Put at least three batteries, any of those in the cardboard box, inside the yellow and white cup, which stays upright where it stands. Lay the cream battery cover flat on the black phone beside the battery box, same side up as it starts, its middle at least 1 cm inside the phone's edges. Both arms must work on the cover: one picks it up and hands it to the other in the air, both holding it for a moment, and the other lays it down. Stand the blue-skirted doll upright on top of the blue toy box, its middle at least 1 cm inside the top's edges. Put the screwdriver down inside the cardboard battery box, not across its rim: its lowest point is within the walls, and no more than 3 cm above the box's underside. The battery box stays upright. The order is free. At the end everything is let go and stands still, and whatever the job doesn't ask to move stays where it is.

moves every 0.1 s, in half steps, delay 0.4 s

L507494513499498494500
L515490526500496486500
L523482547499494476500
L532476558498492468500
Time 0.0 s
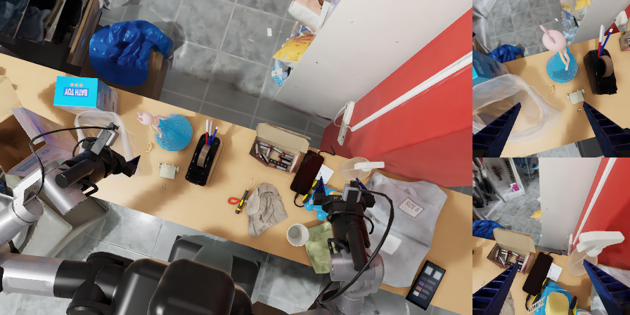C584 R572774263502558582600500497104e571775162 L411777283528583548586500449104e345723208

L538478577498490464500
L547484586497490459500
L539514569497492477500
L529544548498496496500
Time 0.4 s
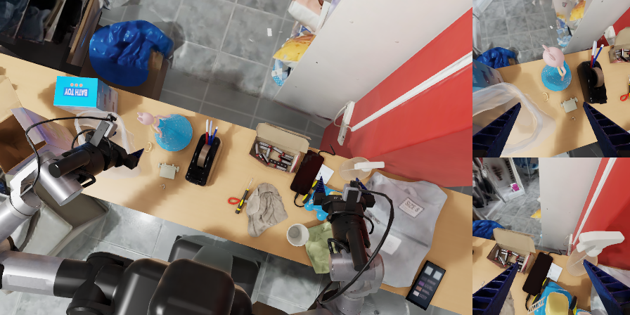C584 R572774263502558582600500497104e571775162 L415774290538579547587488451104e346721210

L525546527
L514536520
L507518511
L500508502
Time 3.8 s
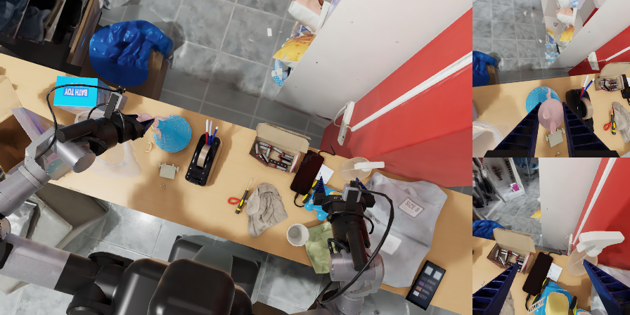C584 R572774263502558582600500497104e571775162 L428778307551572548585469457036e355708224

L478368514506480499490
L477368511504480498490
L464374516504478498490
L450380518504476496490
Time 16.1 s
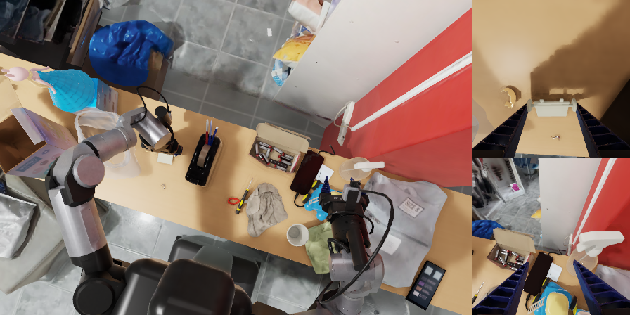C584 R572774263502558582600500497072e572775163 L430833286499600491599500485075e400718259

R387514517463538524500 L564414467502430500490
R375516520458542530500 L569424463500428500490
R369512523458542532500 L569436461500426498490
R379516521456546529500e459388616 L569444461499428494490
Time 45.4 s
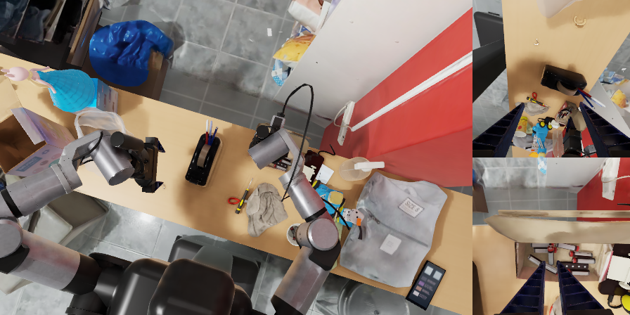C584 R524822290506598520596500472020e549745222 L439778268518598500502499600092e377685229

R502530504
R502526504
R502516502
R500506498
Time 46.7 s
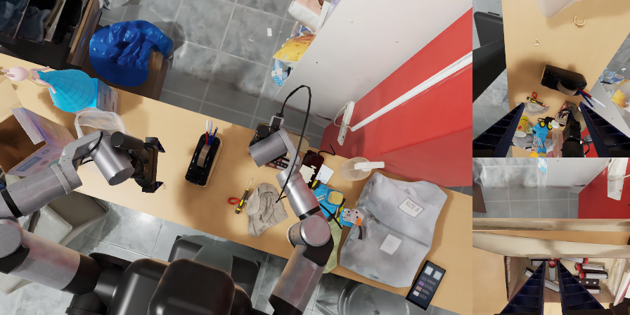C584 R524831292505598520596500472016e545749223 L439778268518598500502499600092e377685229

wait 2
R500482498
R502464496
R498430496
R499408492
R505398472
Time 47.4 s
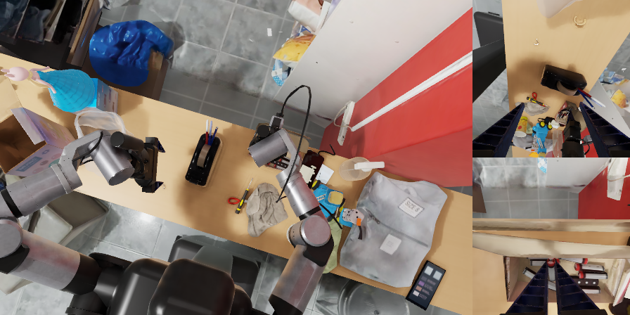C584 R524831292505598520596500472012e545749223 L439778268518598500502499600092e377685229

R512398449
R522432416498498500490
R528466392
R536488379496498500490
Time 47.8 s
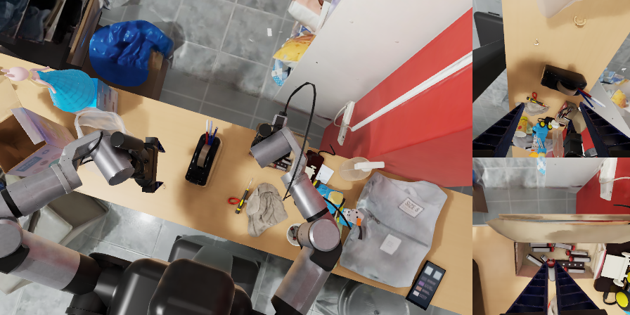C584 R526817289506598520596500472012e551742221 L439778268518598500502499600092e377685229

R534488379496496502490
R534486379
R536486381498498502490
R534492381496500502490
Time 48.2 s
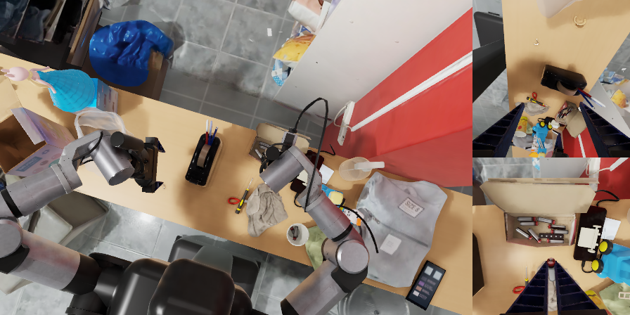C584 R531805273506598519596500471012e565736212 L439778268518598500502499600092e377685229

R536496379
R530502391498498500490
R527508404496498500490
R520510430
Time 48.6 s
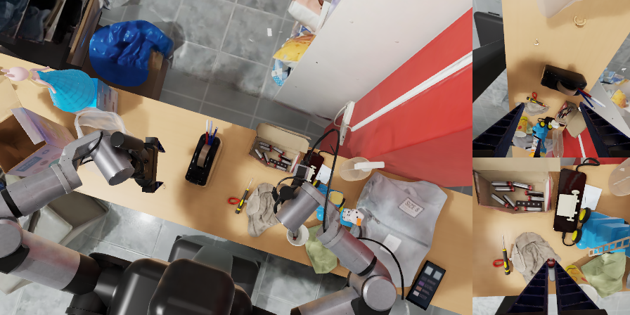C584 R539802248504599516596500472012e580732193 L439778268518598500502499600092e377685229

R514508449
R505504474
R499500492
hold
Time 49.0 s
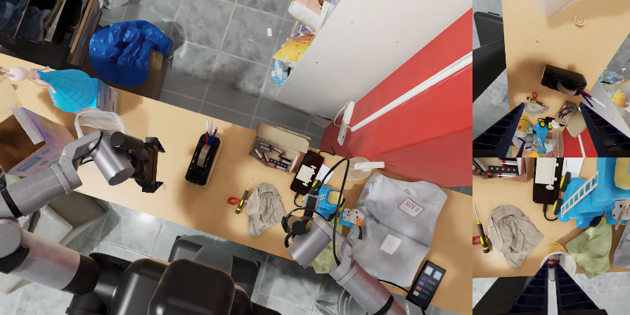C584 R547803224504599514596500471012e586722171 L439778268518598500502499600092e377685229

hold
R498518500
R498536502
R496554498
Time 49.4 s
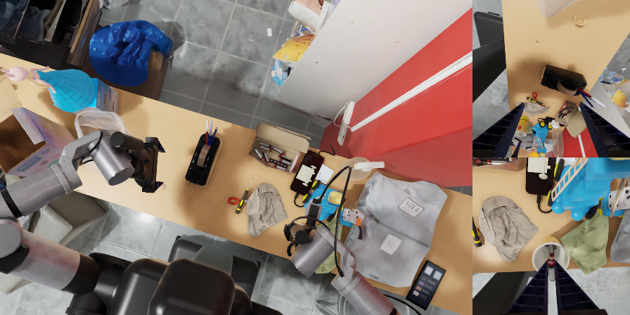C584 R548803219504599513596500471012e586719165 L439778268518598500502499600092e377685229

R496562498
R496552496
R496538496
R498518500
R498506498
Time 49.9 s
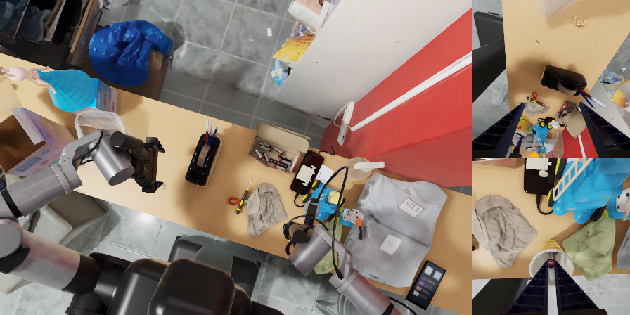C584 R548811220505599514596500472012e587723167 L439778268518598500502499600092e377685229

hold
hold
R500500500500500500514
R500500500500500500509
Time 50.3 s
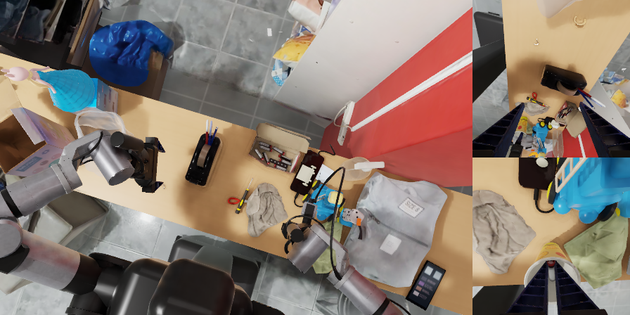C584 R548818220504599514596500472012e587727168 L439778268518598500502499600092e377685229

R500500500500500500505
hold
hold
hold
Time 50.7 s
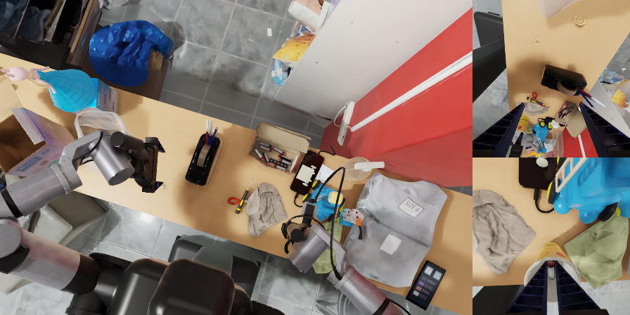C584 R548818220504599514596500472017e587727168 L439778268518598500502499600092e377685229

R500482500
R500464500
R495438509
R487420513500500500500
R450440537498504502500
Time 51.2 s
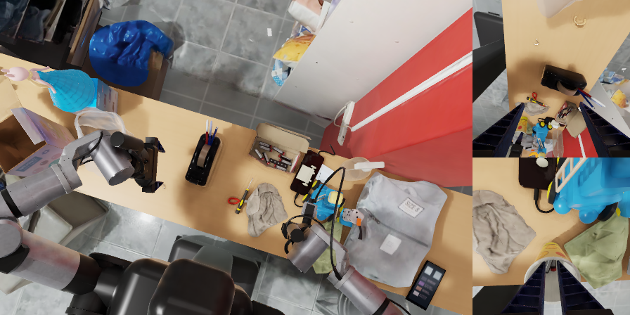C584 R548817219504599513596500472020e587726168 L439778268518598500502499600092e377685229

R415472559496508502500
R394494567496506504500
R394502565496506504500
R401514559494506501500
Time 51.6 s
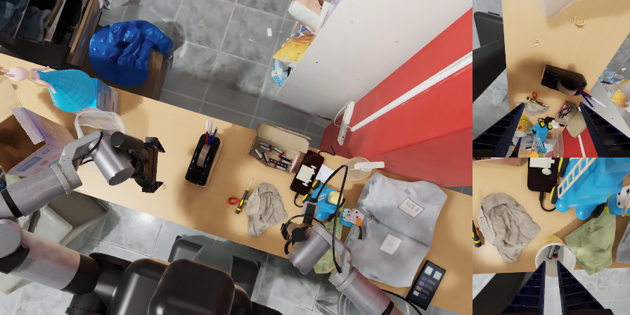C584 R546806219503599512596500471020e586722168 L439778268518598500502499600092e377685229

R409524558494506501500
R422542548494508501500
R435554541494508501500
R446562530494506503500e451524541
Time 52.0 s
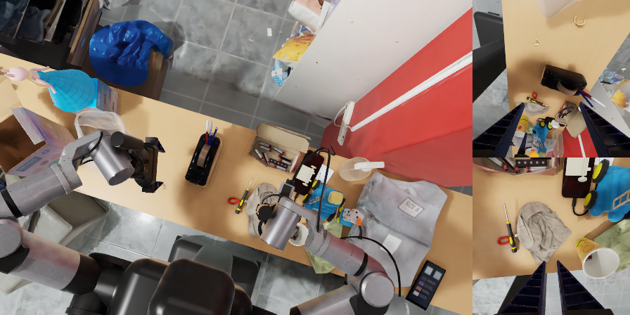C584 R524804233502600507594501465020e577734197 L439778268518598500502499600092e377685229

R457566525494506501500e456522531
R472554519496506500500
R476540513496504502500
R489522507
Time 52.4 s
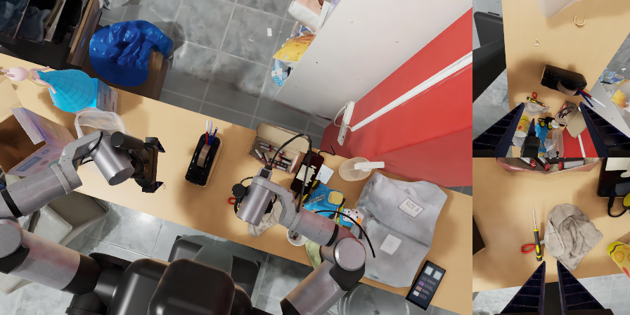C584 R508813243500600503592501460020e564742212 L439778268518598500502499600092e377685229

R496506502
hold
hold
R500514498
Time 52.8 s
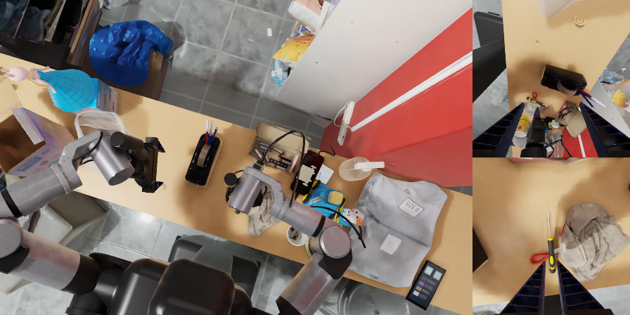C584 R502823247500600500590500457020e558746216 L439778268518598500502499600092e377685229

R502526496500496500500
R503532494
R500530496
R500526498
R500524498
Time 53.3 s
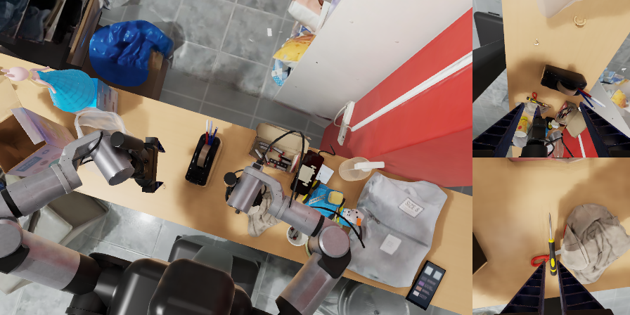C584 R502825247500600500591500458020e557747216 L439778268518598500502499600092e377685229

R498514498
R498506498
hold
hold
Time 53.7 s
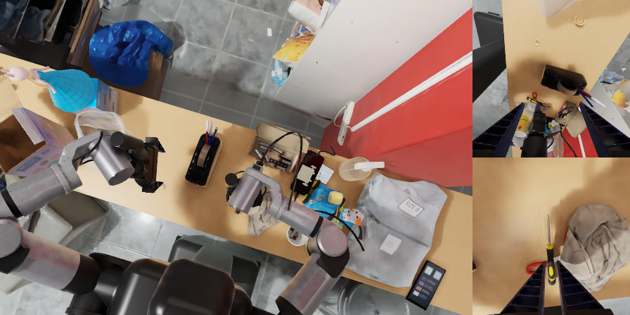C584 R502830246500600500591500458020e557750215 L439778268518598500502499600092e377685229

hold
R500500500500498500480
R500500500500498500480
R500500500500500500488
R500500500500500500488
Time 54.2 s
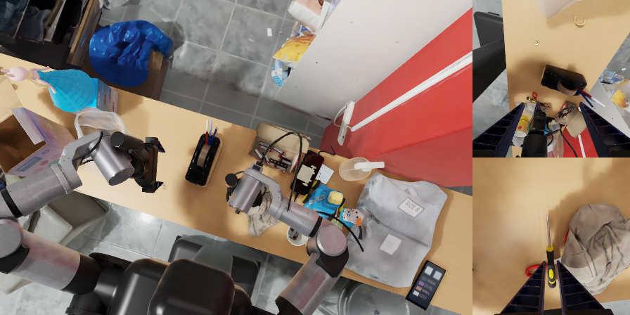C584 R502832246500600500591500458020e557751215 L439778268518598500502499600092e377685229

R500500500500500500488
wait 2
R500484500
R500466500
R503436506502496498490
R505418509502492498490
R521426529500464500490
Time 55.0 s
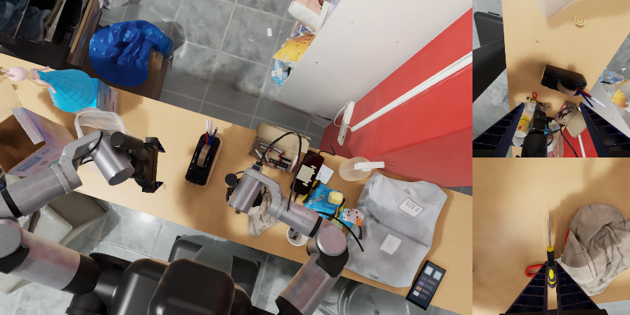C584 R502832246500600499591500459012e557750215 L439778268518598500502499600092e377685229

R539442547496436500490
R548464556496432498490
R544480555498430498490
R545488551496430498490
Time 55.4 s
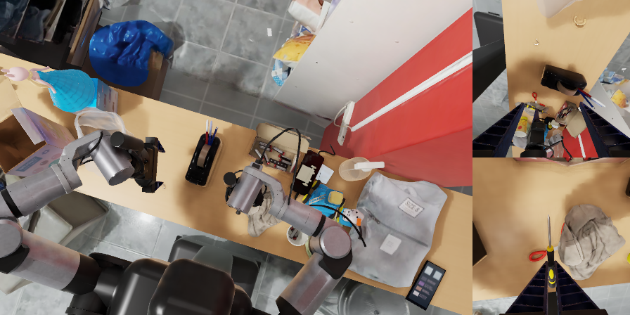C584 R503819247500600499595500467012e557744217 L439778268518598500502499600092e377685229

R547490552494430497490e480472516
R546490554494430497490e478472516
R546490556496430496490
R546500558496432496490
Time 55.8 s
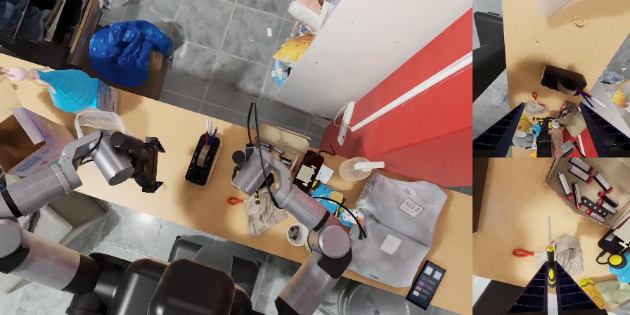C584 R512813258502600497598499522012e555738219 L439778268518598500502499600092e377685229

R545510561496432498490
R536528558498450500490
R526542555498466498490
R516542540498478498490
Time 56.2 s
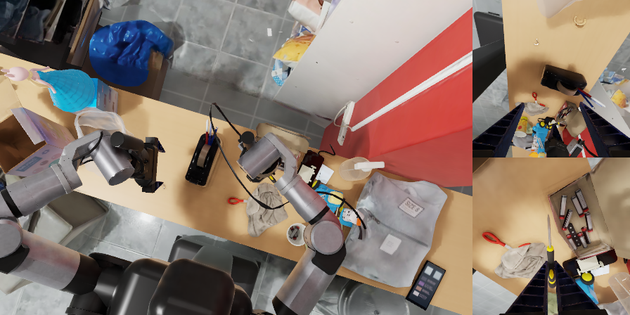C584 R521811267505600495576499565012e551735222 L439778268518598500502499600092e377685229

R513534528500490500490
R509516513
R504504502
hold
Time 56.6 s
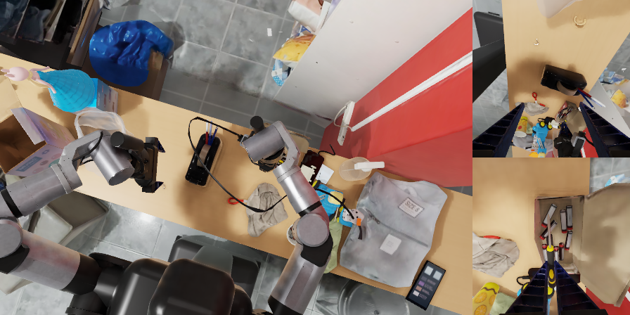C584 R528818281509600496541500591012e543737226 L439778268518598500502499600092e377685229

hold
hold
hold
R500510500
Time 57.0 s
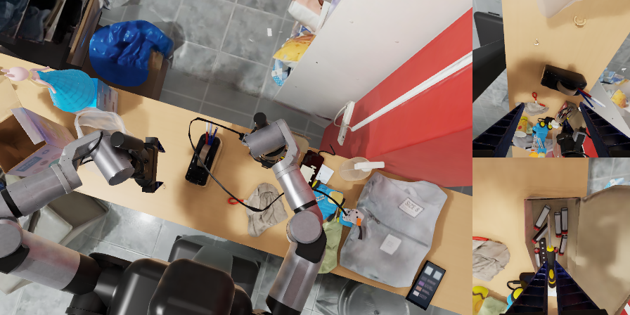C584 R529821283509600497538500593012e540739227 L439778268518598500502499600092e377685229

R500522500
R500530498
R500532498
R500530500
R502528500
R502516498
R502506498
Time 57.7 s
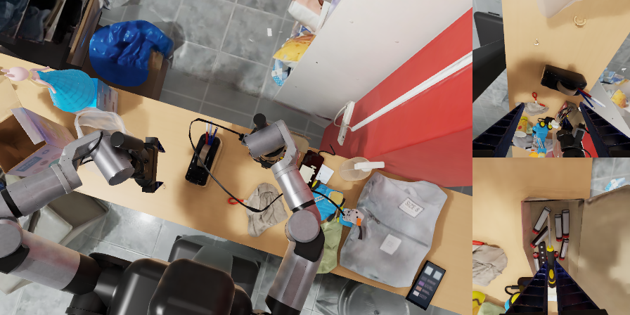C584 R529824283509600497538500593012e539741227 L439778268518598500502499600092e377685229

hold
hold
hold
hold
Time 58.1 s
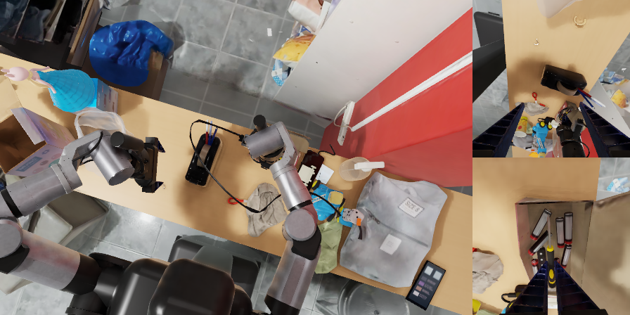C584 R529829283509600497538500593012e537744227 L439778268518598500502499600092e377685229

R500500500500500500514
R500500500500500500514
R500500500500500500510
hold
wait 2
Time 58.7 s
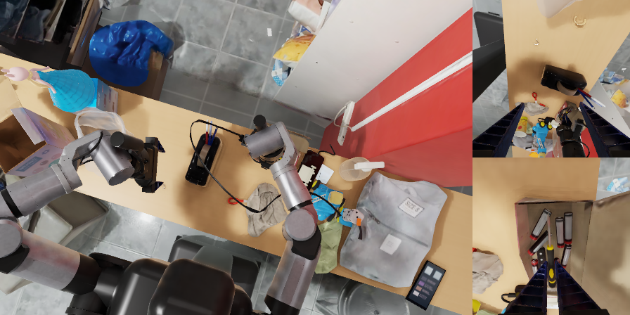C584 R529829283509600497538500593019e537744227 L439778268518598500502499600092e377685229

hold
hold
R500482500
R500462500
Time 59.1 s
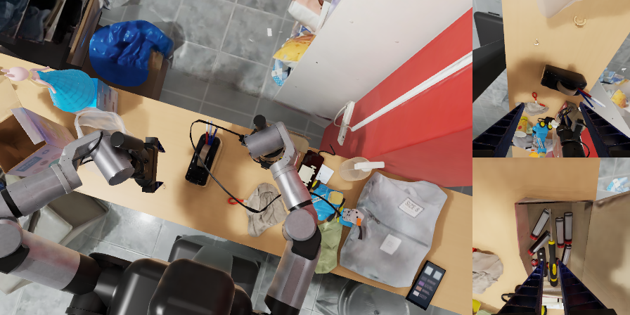C584 R529829283509600497538500593024e537744227 L439778268518598500502499600092e377685229

R498430496
R495408491
R489404475
R485412458
R486436460
R487454470
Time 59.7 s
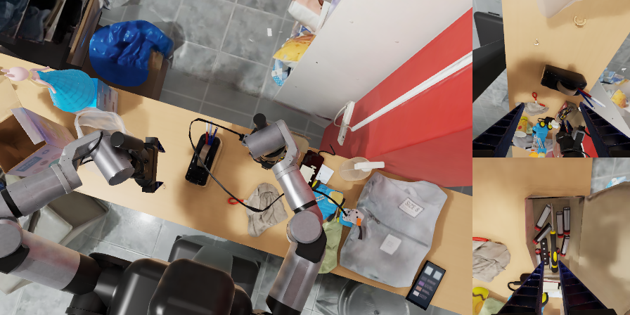C584 R529820282509600496538500592024e541739226 L439778268518598500502499600092e377685229

R494478483
R498492496e500486500
Re498490500
hold
